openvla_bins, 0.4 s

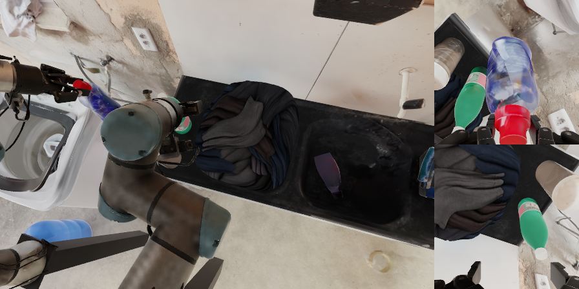R -109 -97 609, 4 -26 96, -98 15 8, 88. L -419 -178 701, 53 -8 84, -59 -74 30, 46. Camera 960, -13 -30 -94

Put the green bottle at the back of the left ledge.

102 118 151 130 124 120 255 128 128 128 128 128 128 15
